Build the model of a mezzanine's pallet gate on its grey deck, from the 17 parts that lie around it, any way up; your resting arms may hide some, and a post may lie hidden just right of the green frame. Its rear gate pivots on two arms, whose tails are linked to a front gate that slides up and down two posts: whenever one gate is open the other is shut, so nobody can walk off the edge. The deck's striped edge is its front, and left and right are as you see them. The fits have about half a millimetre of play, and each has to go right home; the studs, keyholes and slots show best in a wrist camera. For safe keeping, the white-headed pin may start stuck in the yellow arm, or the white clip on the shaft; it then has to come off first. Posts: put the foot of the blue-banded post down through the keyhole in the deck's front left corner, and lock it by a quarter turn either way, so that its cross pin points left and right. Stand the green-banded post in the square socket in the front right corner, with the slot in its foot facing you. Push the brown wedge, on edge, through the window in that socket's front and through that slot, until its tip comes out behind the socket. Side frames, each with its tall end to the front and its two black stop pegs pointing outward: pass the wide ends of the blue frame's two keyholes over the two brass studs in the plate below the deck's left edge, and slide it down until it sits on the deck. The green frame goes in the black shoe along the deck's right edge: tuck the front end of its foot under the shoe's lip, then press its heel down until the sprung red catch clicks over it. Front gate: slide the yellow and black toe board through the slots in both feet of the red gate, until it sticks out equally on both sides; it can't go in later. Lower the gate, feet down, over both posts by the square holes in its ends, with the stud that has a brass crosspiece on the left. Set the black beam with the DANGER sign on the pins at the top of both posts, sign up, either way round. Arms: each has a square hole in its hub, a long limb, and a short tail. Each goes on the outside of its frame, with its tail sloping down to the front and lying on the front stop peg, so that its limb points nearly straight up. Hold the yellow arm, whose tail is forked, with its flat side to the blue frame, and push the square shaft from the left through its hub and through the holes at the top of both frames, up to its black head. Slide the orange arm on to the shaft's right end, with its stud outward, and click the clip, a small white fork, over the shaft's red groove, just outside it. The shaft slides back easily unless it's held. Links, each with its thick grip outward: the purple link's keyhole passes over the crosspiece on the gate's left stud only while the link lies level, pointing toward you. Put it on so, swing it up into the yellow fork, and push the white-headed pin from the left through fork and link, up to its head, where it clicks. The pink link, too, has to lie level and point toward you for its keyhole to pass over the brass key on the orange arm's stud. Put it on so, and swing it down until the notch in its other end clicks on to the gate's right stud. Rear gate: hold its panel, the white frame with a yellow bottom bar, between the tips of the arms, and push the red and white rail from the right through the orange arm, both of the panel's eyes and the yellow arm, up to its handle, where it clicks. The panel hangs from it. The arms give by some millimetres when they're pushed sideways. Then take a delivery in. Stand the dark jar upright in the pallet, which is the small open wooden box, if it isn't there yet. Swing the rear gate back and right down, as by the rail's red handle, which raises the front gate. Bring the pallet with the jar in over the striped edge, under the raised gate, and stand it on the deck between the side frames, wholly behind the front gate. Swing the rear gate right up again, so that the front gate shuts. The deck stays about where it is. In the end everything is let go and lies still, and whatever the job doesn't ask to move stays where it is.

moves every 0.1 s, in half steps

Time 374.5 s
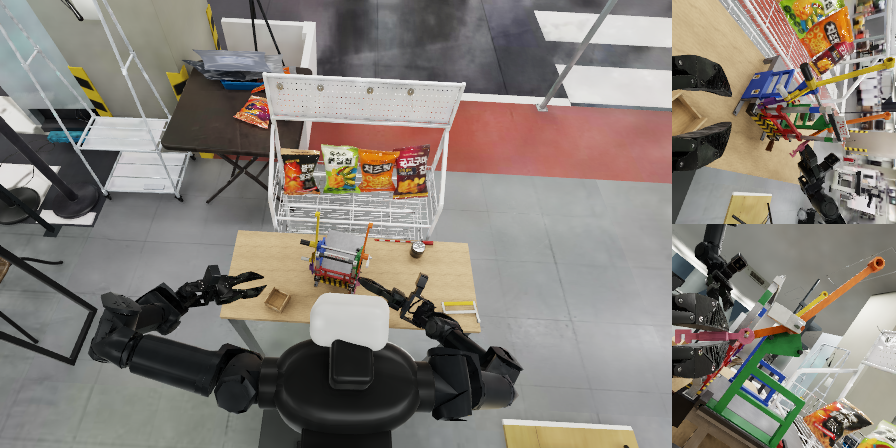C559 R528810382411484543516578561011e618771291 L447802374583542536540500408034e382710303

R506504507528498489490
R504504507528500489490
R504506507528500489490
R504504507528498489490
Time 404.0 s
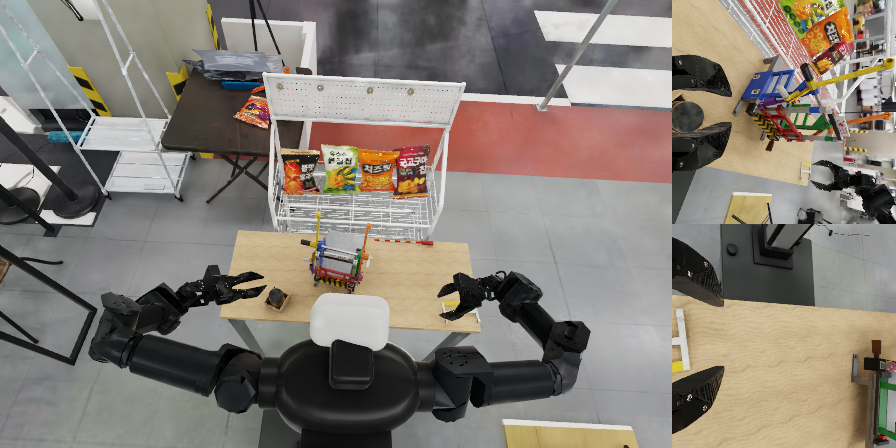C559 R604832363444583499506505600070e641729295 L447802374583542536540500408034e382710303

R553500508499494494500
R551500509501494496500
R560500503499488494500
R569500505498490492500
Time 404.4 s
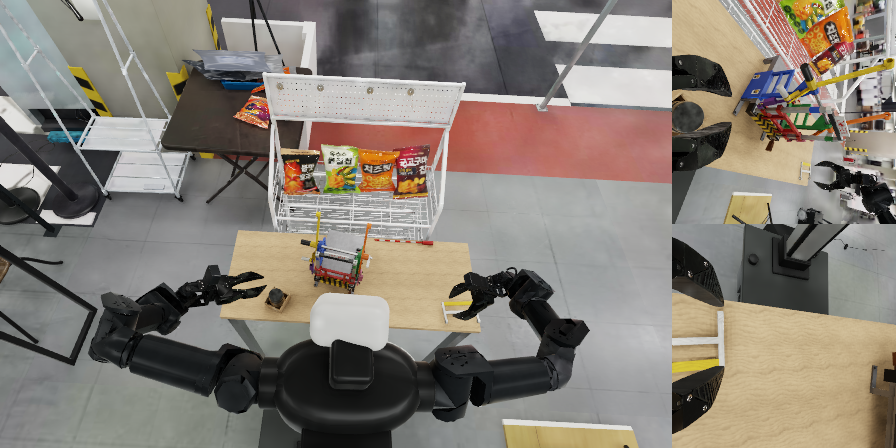C559 R616833363448585493499507600070e639731298 L447802374583542536540500408034e382710303

R553498508499492494500
R536510506
R522520507
R515522501
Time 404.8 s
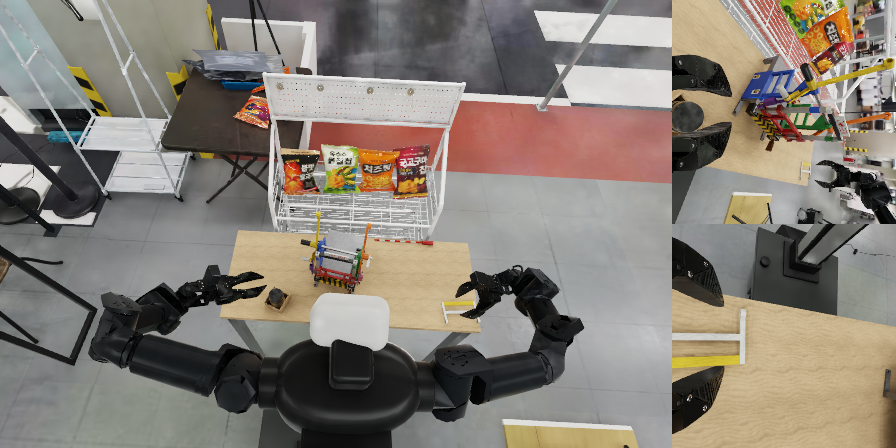C559 R622835364450586492496507600070e637735302 L447802374583542536540500408034e382710303

R512520499
R510516500
R508514498
R508514498
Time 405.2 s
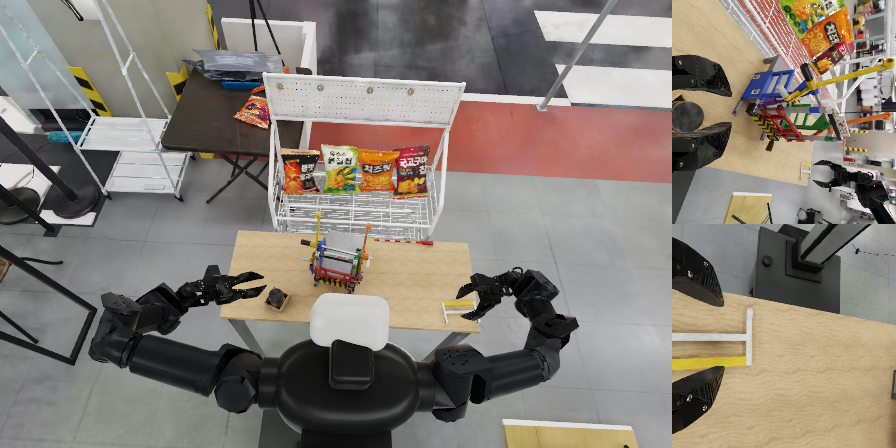C559 R624839364450586492496507600070e636737304 L447802374583542536540500408034e382710303

R508514500
R508512500
R506506499
R503502497
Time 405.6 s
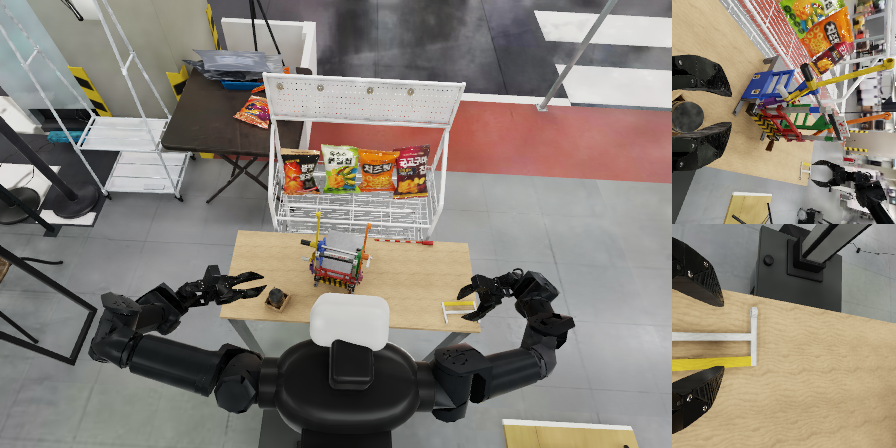C559 R625840364450586492496507600070e635739305 L447802374583542536540500408034e382710303

hold
hold
R496510501502502502462
R494518499502502502462
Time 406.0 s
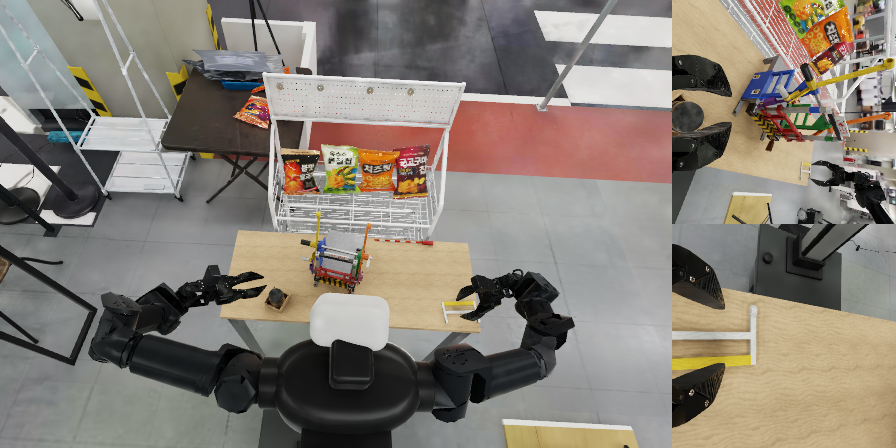C559 R624842364449586493497506600055e635739305 L447802374583542536540500408034e382710303

R493520495500502500469
R494516499500502500486
R496514499
R496512499
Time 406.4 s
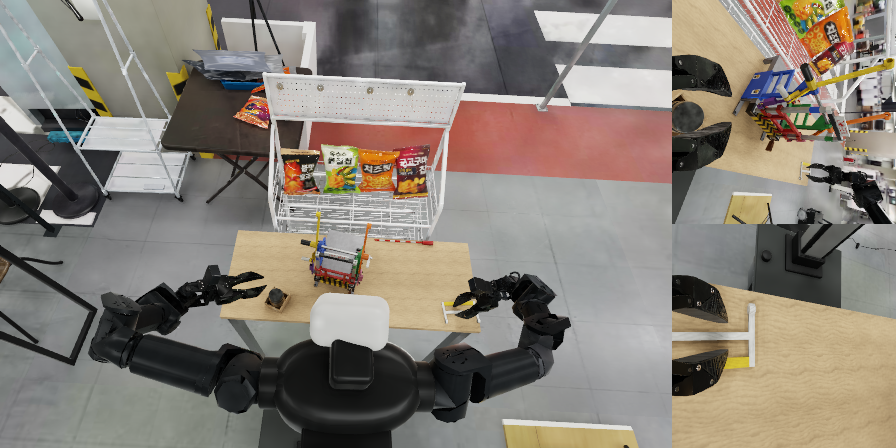C559 R623845364449586494497506600032e634741306 L447802374583542536540500408034e382710303

R496512499
R496514499
R496514499
R500508498
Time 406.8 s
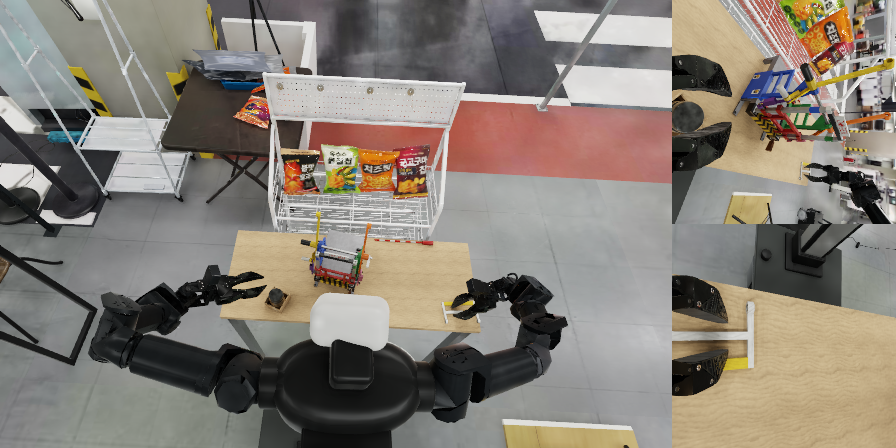C559 R622847364449586494498506600032e633742306 L447802374583542536540500408034e382710303

hold
hold
hold
R502500500500500500468
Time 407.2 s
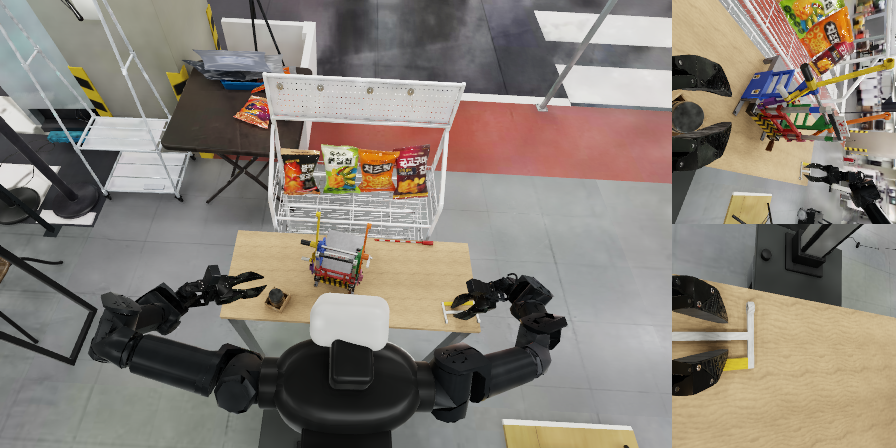C559 R622847364449586494498506600028e633742306 L447802374583542536540500408034e382710303

R502500500500500500468
R500500500500500500477
R498500500500500500492
R498500500500500500491
R498500500500500500491
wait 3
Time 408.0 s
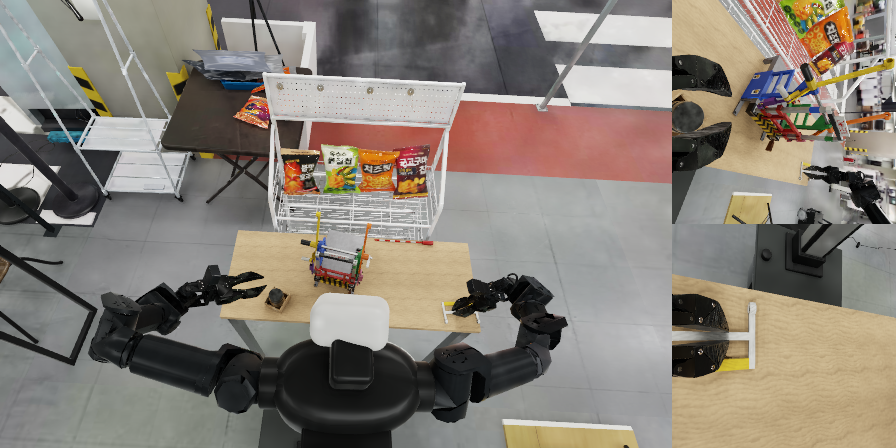C559 R622847363449586494498506600010e633742306 L447802374583542536540500408034e382709303

hold
R488472501497500503492 L519492496490500494491
R478444501493502504492 L539482491481500488491
R475432508495502505492 L547478489481502488492
R457442510492502508492 L545478490481502490500
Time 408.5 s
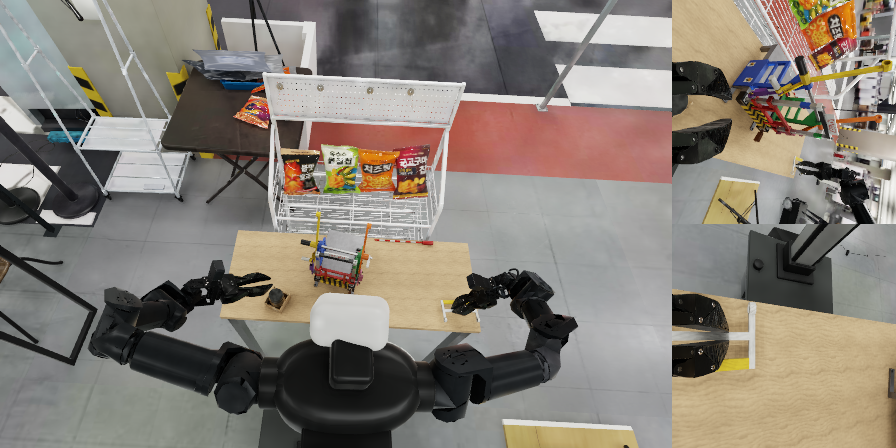C559 R618838362447584489499512599010e636737303 L453799372586540532540486409026e383707305

R440452508488504511492 L546478487479502490500
R432456509487504513492 L547476489479502488500
R436456506485504514492 L545478490479500488500e502490502
R436456508484506512492 L547478489479500488500e502492500
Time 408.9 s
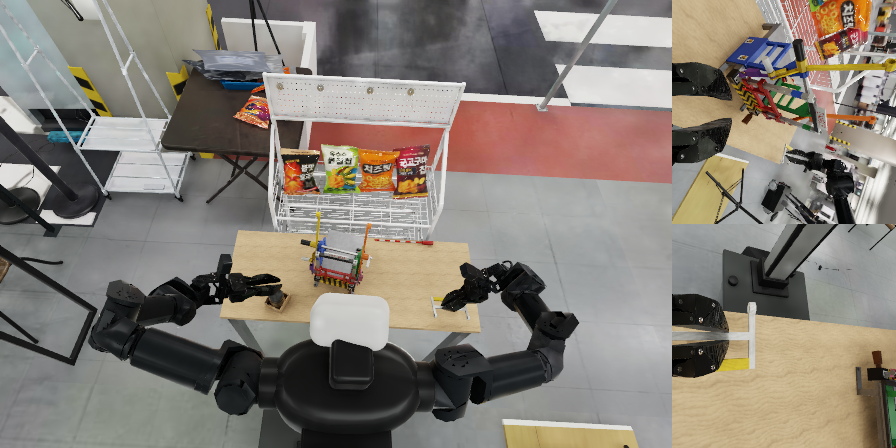C559 R606830363439578482502524597010e637734303 L462795370589538526538469413025e384703307

R434458509486506511492 L550472493481500488500
R434456507487504513492 L547474491481502488500
R435456505485504514492 L547474489481502488500
R434458507484504512492 L547478489481502490500
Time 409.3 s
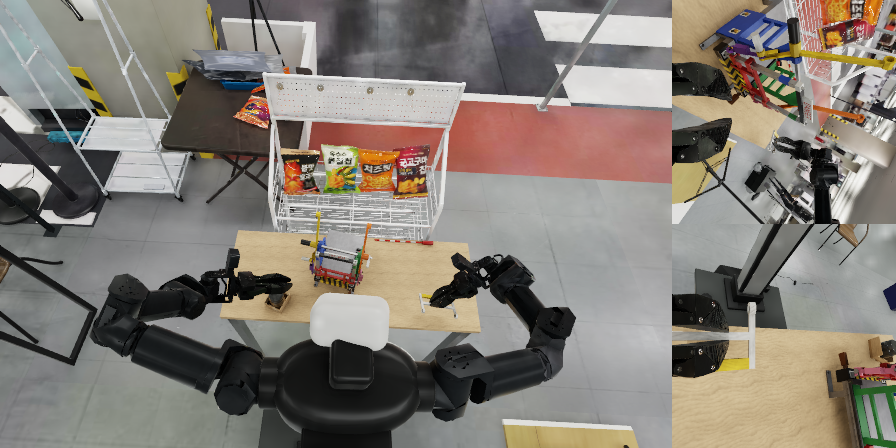C559 R593822363432569476503536593010e637733305 L472790369592534521535454419025e385701310

R434458507484504512492 L548478487479502488500
R434456507485504514492 L548478487479502488500e505498511
R436456506485504514492 L546478487479502488500e504500509
R436456506484506512492 L547474491481500488500
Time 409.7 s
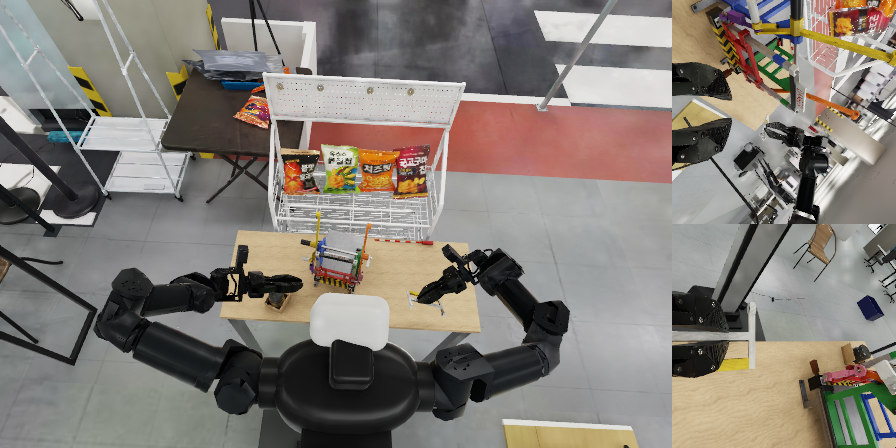C559 R580815363425560471503547588010e635734308 L481785367595529516531439427025e387701313

R436456506484506512492 L547478489481500488500
R436456506487504513492 L548480485479502488500
R436456506487504513492 L548480485479502488500
R435456505484504512492 L548478487479502488500
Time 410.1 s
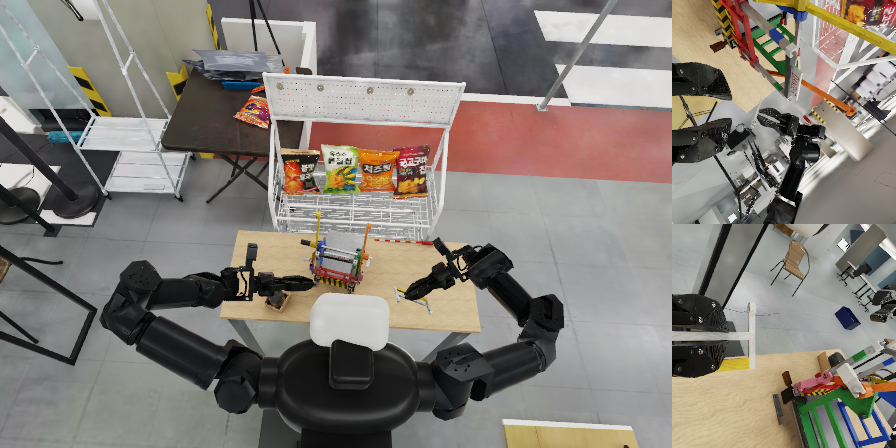C559 R567807364419549467502558581010e634734311 L490780365597523512525426437025e389700317

R436458506484504512492 L546478487479502488500
R436458506484504512492 L546478487479502488500
R438458506484506512492 L548478485479502488500
R438456506484506512492 L548480485479502488500e510508518
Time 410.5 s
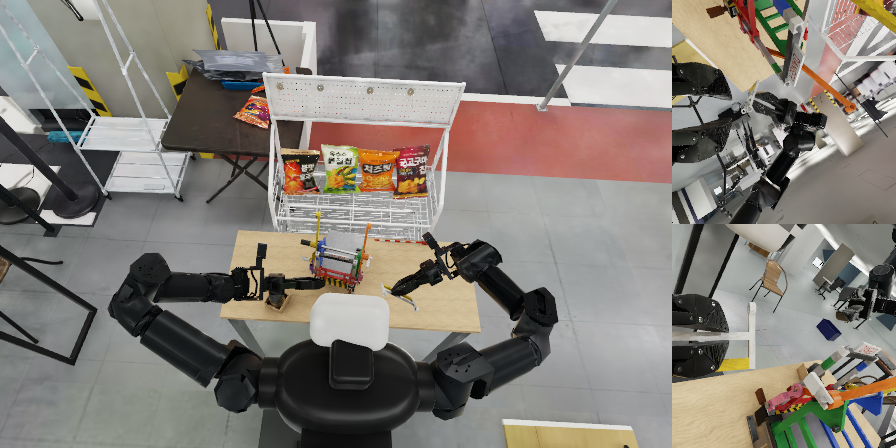C559 R554799364414538465500568573010e631735315 L499776363598516509518416449025e393699322

R437456504485504514492 L553484488484502491500e514512524
R435456505487504513492 L560488492486500493500
R437458504486506511492 L564490492486500493500
R437458504484506512492 L537496493493502495500
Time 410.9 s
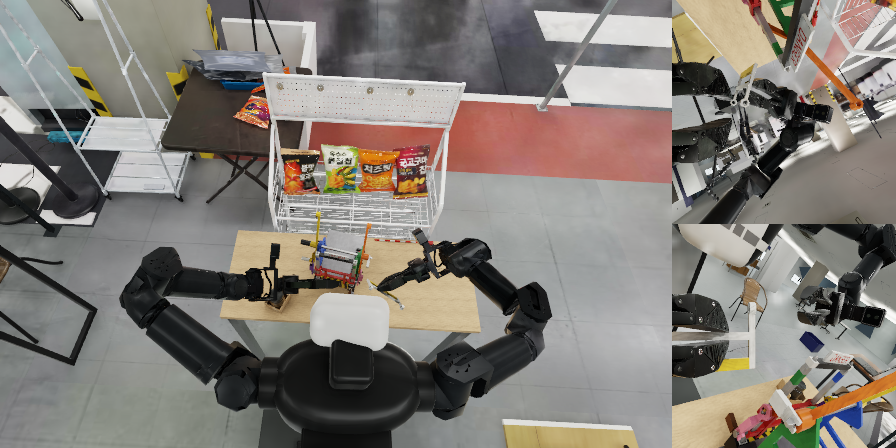C559 R541791365410526465497576565010e629736319 L510773362599512508514410458025e396701327

R437456504484504512492 L513500495
R437458504484504512492
R437458504485504514492
R439458504485504514492
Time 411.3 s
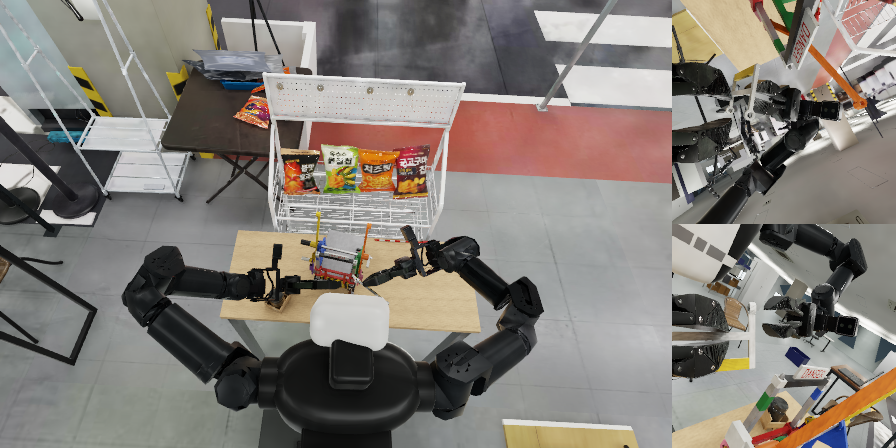C559 R528782365407514466492583555010e625738323 L511773362599511507513410458025e397701328

R445464502484506512491
R466476504489504507491
R472482502493502506491
R470478503493502506491e487516505
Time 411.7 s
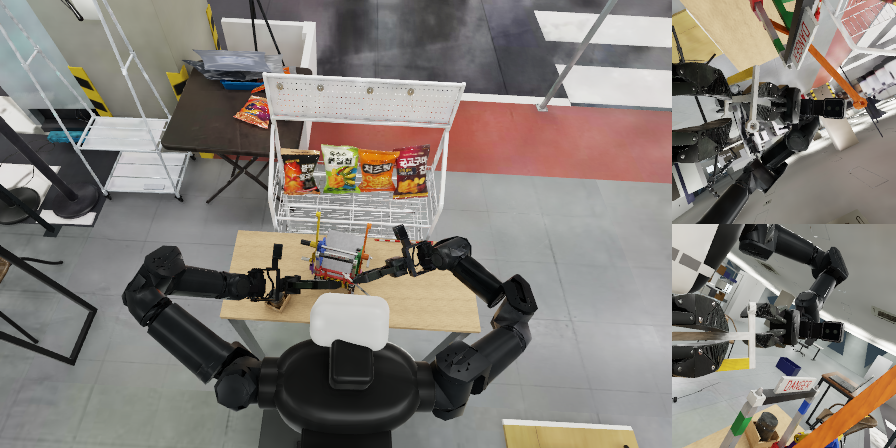C559 R520778365406507468489587549010e623740325 L511773362599511507513410458025e397701329

R472480502491502506491
R476480503494504508491
R482486504495502505491
R486488501
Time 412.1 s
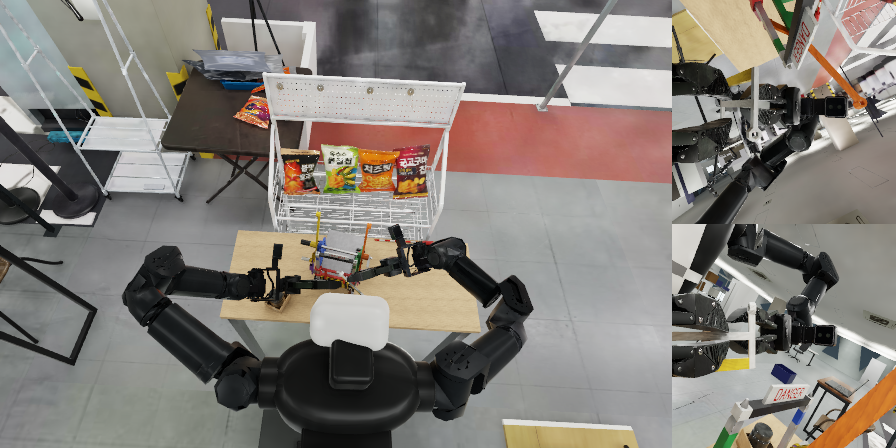C559 R516775365405502469487588545010e621743326 L511773362599511507513410458025e397701329

R486488503497502503491
R486488503
R486488501497502503491
R486488501495500505491
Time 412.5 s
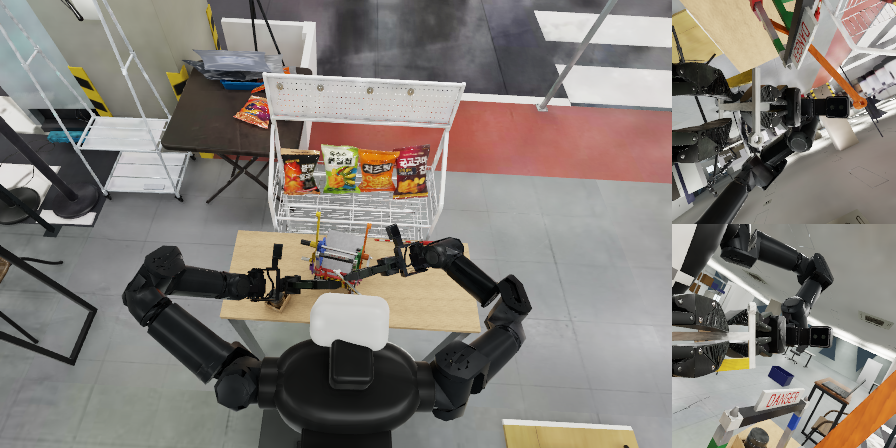C559 R513773366405500470486589543010e620743326 L511773362599511507513410458025e397701329

R492492502
R498496500
hold
hold
R500496502
R500496502
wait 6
L511502502498496502500
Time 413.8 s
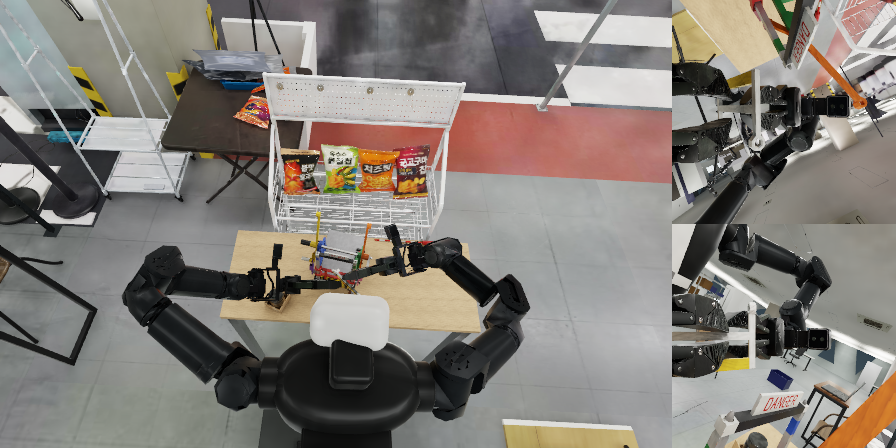C559 R512772366405499470485589542010e619744327 L511774362599512508514410458025e397702329

L519502504498494502500
L522500497
L518504498
L516504498
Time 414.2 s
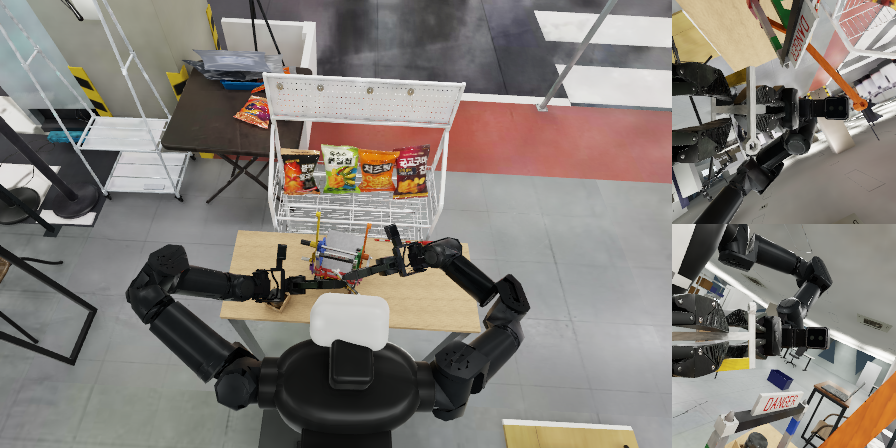C559 R512772366405499470485589542010e619744327 L514774362599512509515410458025e398702330

L512504499
L513502501
L515502501
L512502499
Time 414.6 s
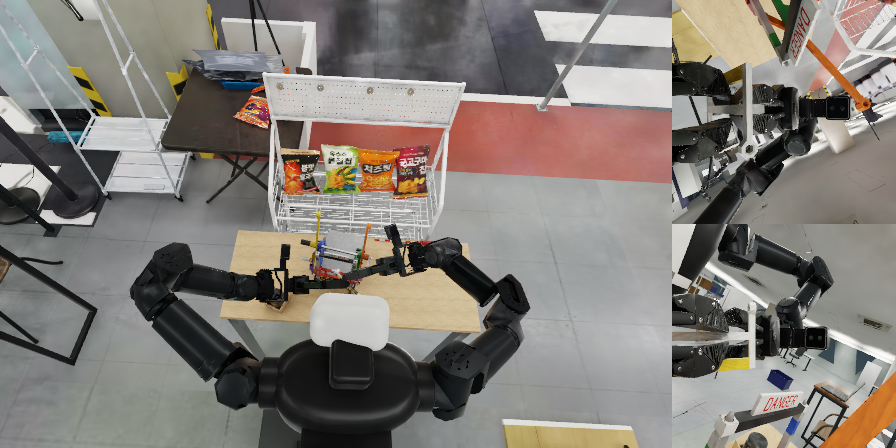C559 R512772366405499470485589542010e619744327 L517774363599512509515410458025e400703332

L506502499
hold
hold
hold
L500502500500498502476
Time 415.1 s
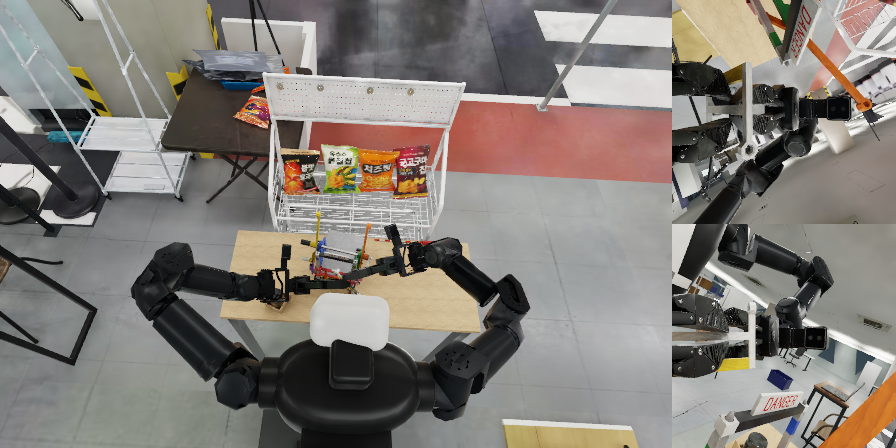C559 R512772366405499470485589542010e619744326 L518774363599513510516410459021e400703333

L500502500500500502476
L500500500500500500484
L498500500500500500492
L498500500500500500492
L498500500500500500492
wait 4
R500502500500500500514
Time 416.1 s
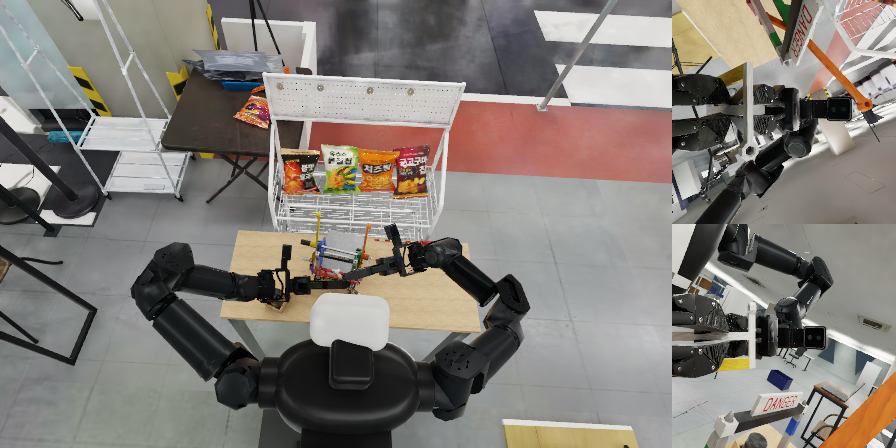C559 R512772366405498470485589542010e619744326 L518774363599513510516410459010e400703333

R500502500500500500509
R500500500500500500507
hold
hold
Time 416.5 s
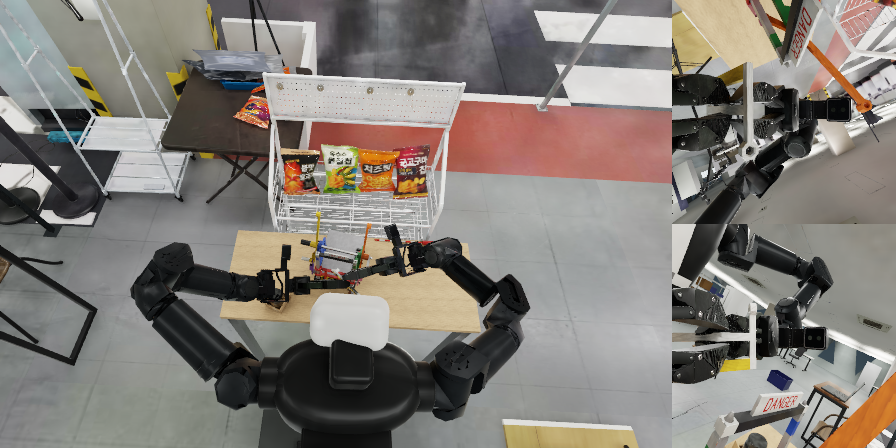C559 R512772366405498470485589542018e620744326 L518775363599513510516410459010e400703332

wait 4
R509500504
R520500506
R533502511
R538502514
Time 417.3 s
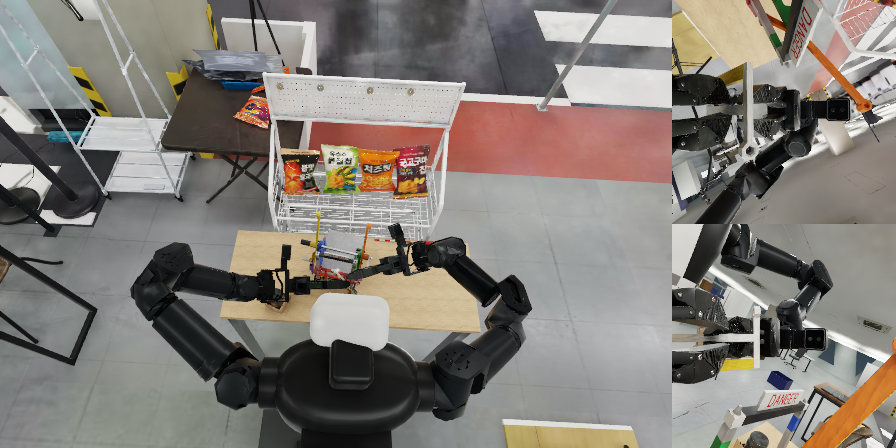C559 R516772366405498469484589542018e620743326 L518775363599513510516410459010e400703332

R545502516
R552500519
R545512506510510491500
R533524490521518485500
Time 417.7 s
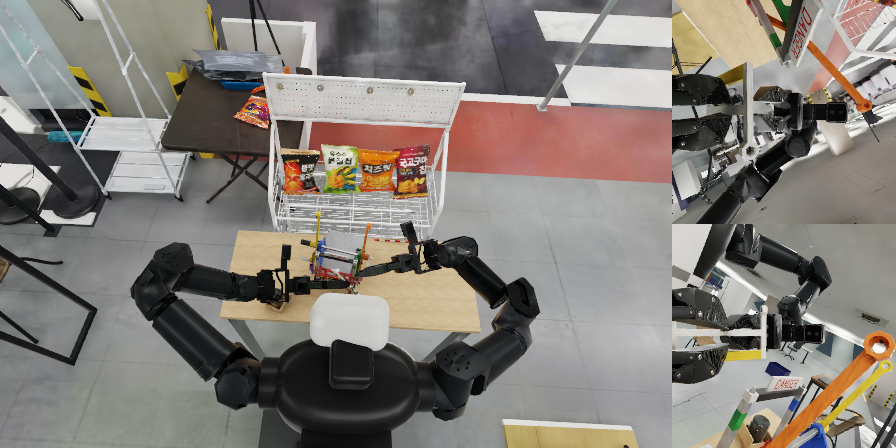C559 R526775369403504474491587548018e625740322 L518775363599513510516410459010e400703332

R530524477523518484500
R526522471523518483500
R527522473523520483500
R526520471523518484500
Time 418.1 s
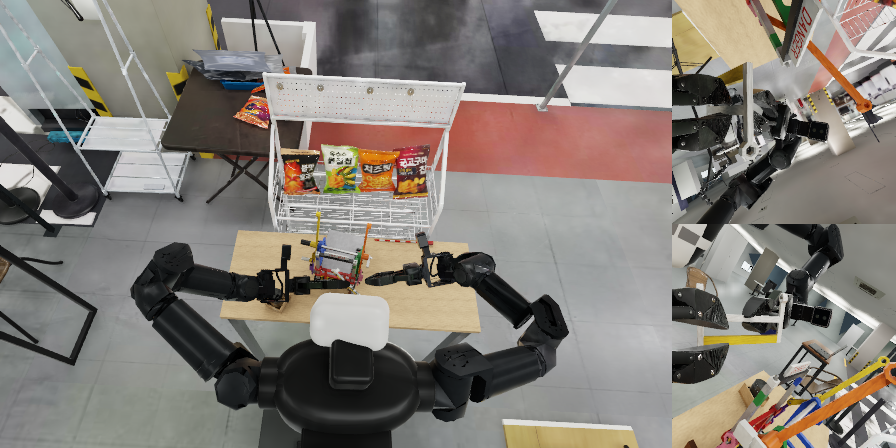C559 R532780366402520491510578562018e636734307 L518775363599513510516410459010e400703332

R526522471521518485500
R526524471523518484500
R523522474519516485500 L501480522
R517520474514514489500 L500460545500504502492
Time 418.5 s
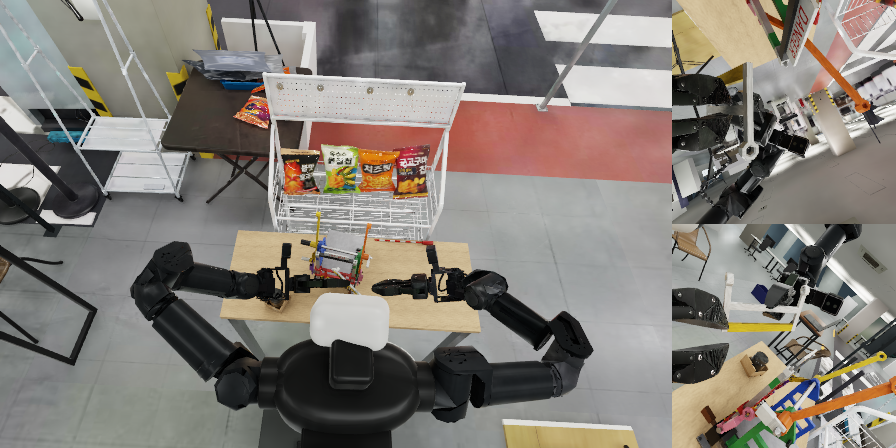C559 R537784362405531509527565571018e641726293 L518773365599514509516410460010e400701333

R515518478514512489500 L501450559
R517520478514512489500 L500452564504502501492
R516518480514512489500 L499454560502504500492
R515518478514512489500 L500454562
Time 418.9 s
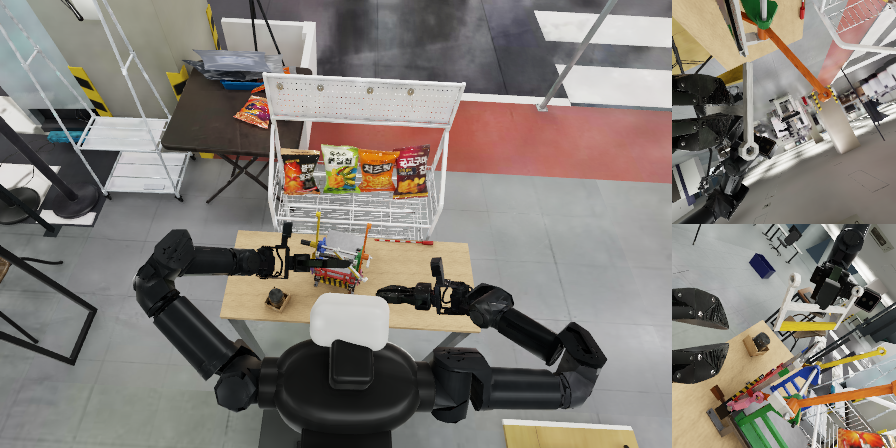C559 R541788359410537522540553575018e643720285 L518763376599514506515410458010e404695334

R516518480514512489500 L500458562
R517518478514512489500 L500460562502500498492
R518518480514512491500 L498460562
R516518480512514491500 L498464564499498494492
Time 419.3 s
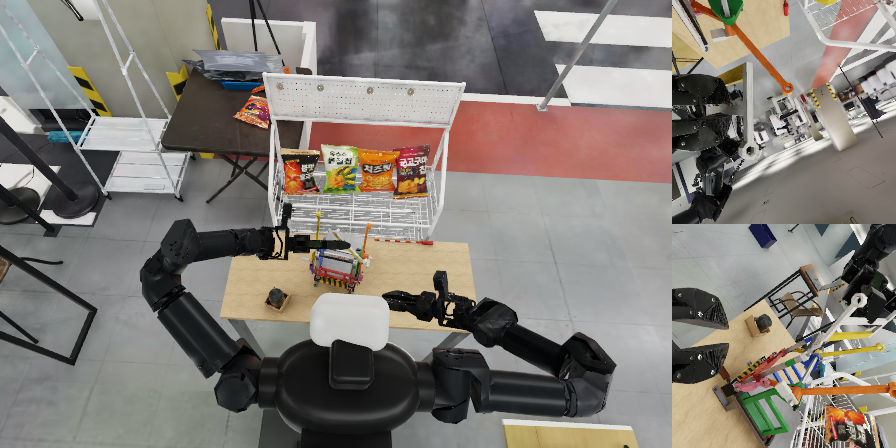C559 R545791357416541535551540576018e644714279 L517755389599512506513410458010e409692337

R517520478512514489500 L499464568496496493492e516510517
R515518478512512489500 L499472566496494493492e514514515
R519522477516516488500 L496480571491484488492
R523524476519518485500 L494490571486478483492
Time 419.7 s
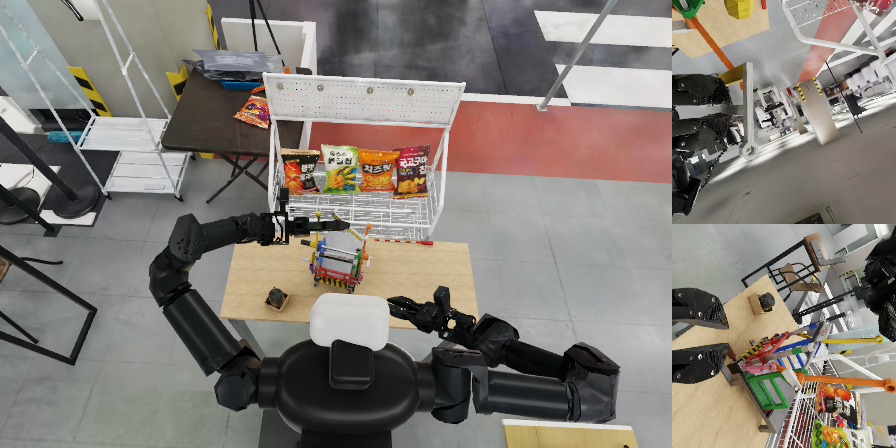C559 R549794355423543547561527575018e644711275 L517749401599506511509408462010e412693340

R515520476508512492500 L495502542490486490492
R515518478510512491500 L496516526488484491492
R525522482521518485500 L496522528483478488492
R526530471519520485500 L492540518476474487492
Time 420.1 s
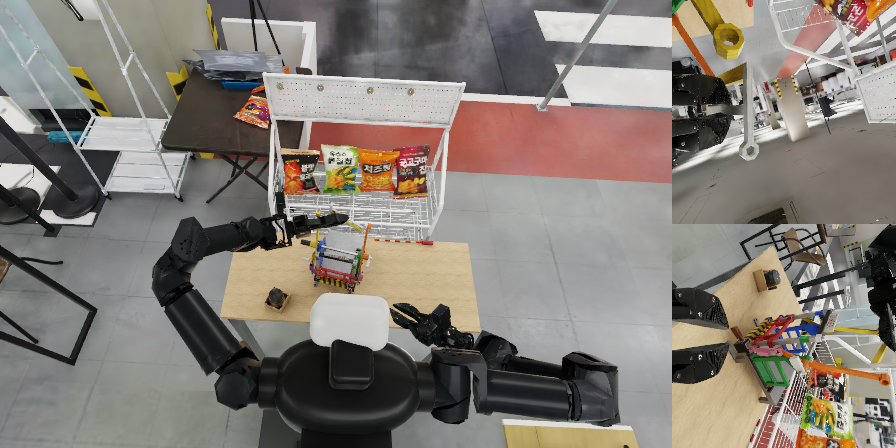C559 R554798352434543562571510569018e643710273 L516750409597498525505404472010e411698341

R526530469519520485500 L492544512475474489492e468550487
R516520480508512492500 L492550502475476489492e465556483
R501512487 L492546500477476489492
L497536495484484493492
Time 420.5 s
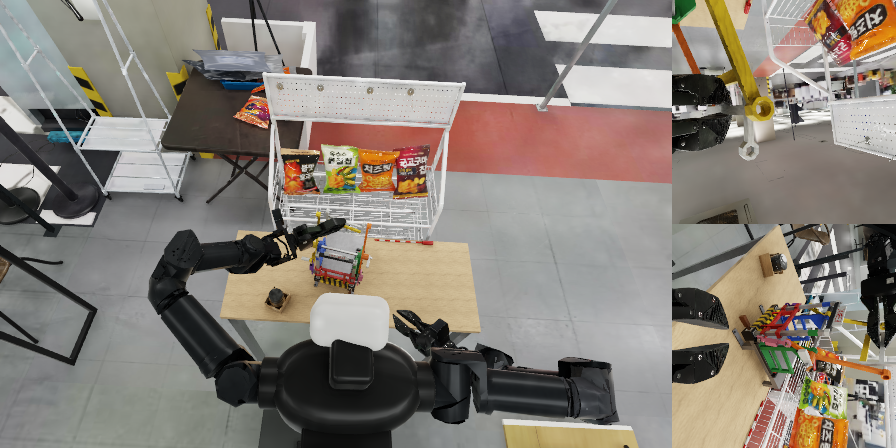C559 R557802348443542570578500563018e644712274 L514759412591497542501401489010e406707339

L498528492489490496492
L497524495491492498492e478538483
L498526492489492498492e475544479
L495522495491492498492
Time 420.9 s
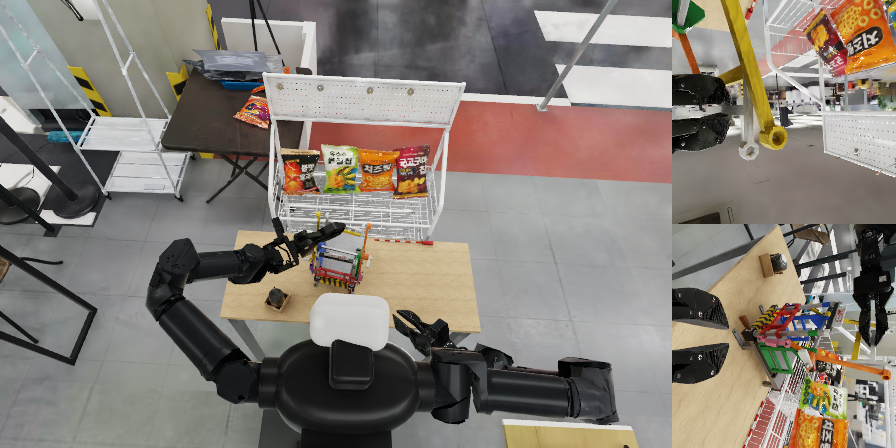C559 R557802348442542570577500563018e644712274 L514764410588498548500400496010e403713336

L499518494493494497492
L497516497493494497492
L497516495494494499492e486532485
L497516495496494499492e483536481
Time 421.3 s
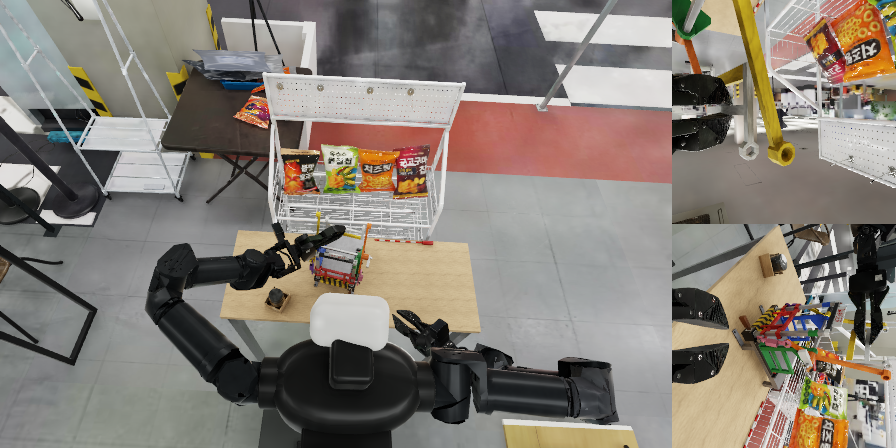C559 R557802348442542570577500563018e644713274 L514767409586499552499400500010e401717335

L495512497495496497492
L500510498
hold
L498504500
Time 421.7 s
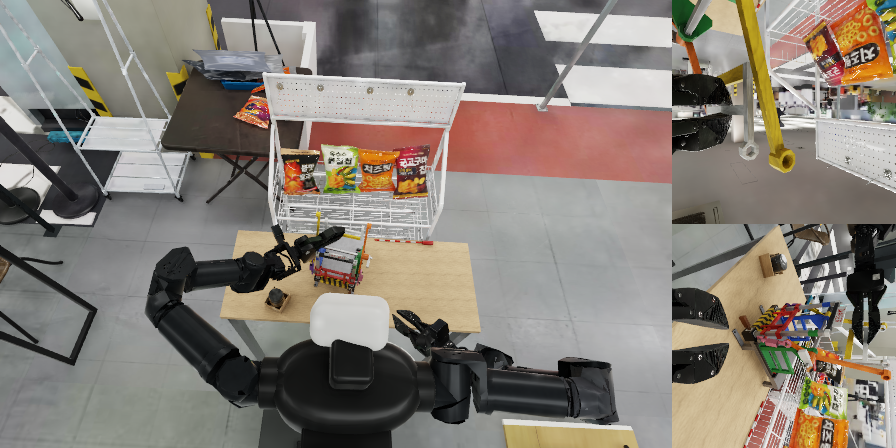C559 R557802348442542570577500563018e644713274 L514768409585499552498400501010e400719334

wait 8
R514510526500496490507 L501500504
R530518549497490480507 L502500508
R536512568501488477506 L504502509502502500492
R539510571501490479500 L506502509e500522498
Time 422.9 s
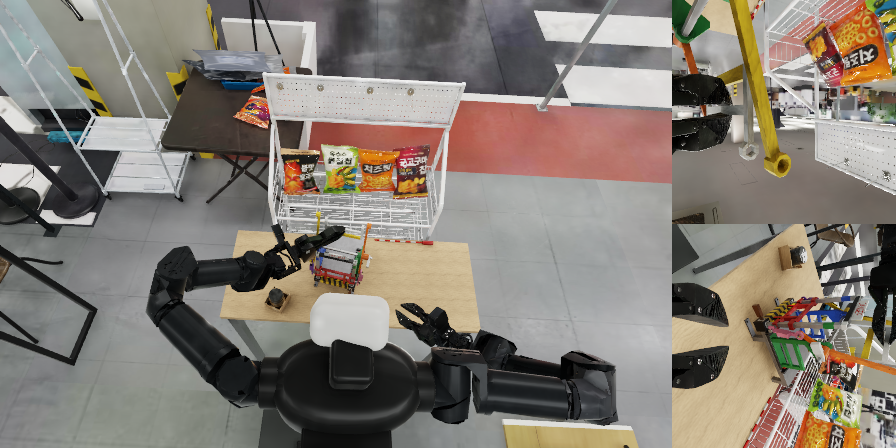C559 R562807355444551565573494568024e644712274 L514768410585499552498400501010e401720334

R537512572501490479500 L506500509e499526494
R535510572501490477500 L502500508
R534510570499490478500 L504502507502500500492
R535510572501490479500 L506502509
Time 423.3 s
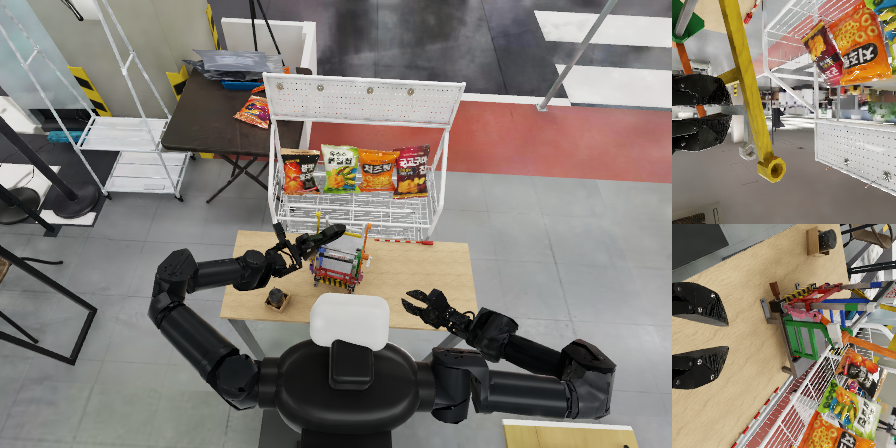C559 R568811366447561560566486573025e644714277 L514769412585499552498400501010e401723334

R535512572501490479500 L506500509
R536512570499490478500 L503498505e499520494
R537510572499490478500 Le493522489
R535510574501490479500
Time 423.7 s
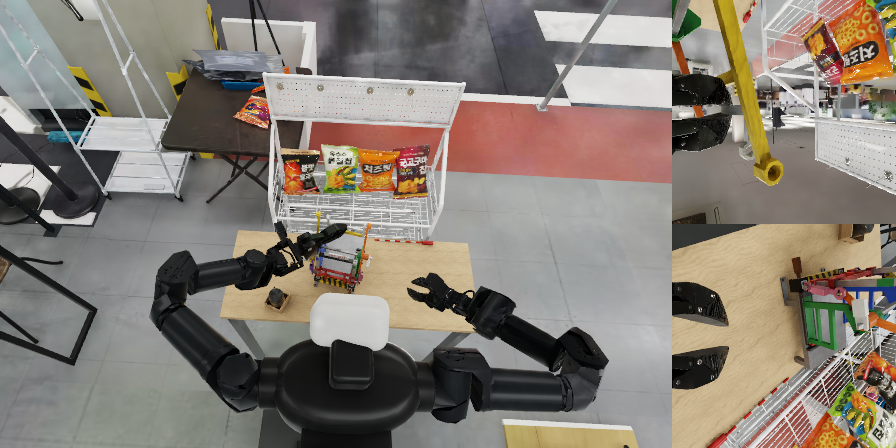C559 R576816380454571553556477579025e643720285 L515769413585498552498400500010e401725333

R535510572501490479500
R537512572499490478500
R537512572499492478500
R537510572499492480500 Le496516493
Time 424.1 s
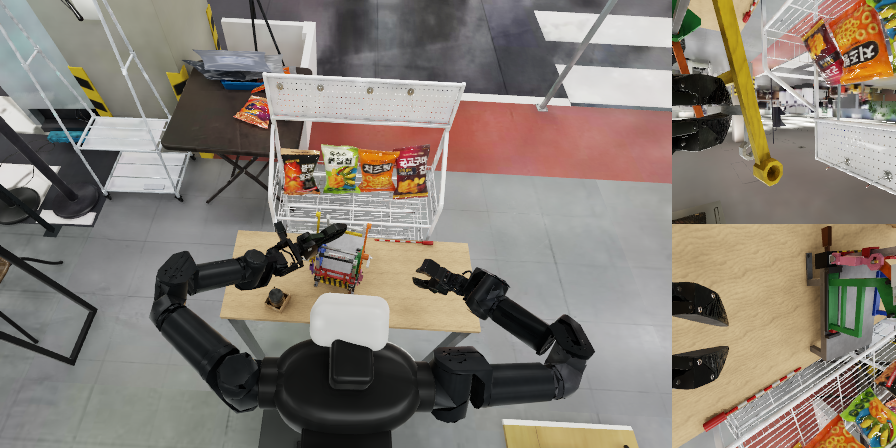C559 R583821392462579548546471584025e641727294 L515769413586498552498400500010e401726333

R536512570499490480500 Le496518491
R538512569499490480500
R536514568499492480500
R538514569499492478500
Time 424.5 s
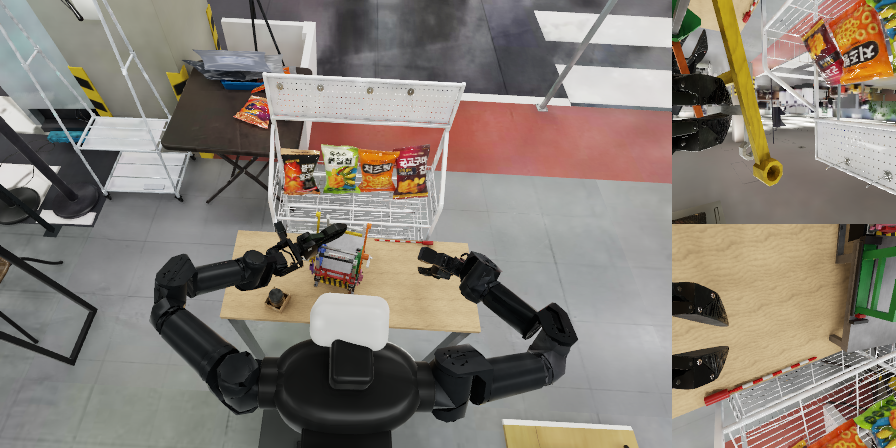C559 R590825405471585544534466588025e637733304 L515769413585498552498400500010e400728332

R536516566497492478500
R537514565497492478500
R539516565497490478500 Le496514493
R537516565497490480500e463524552 Le496516491
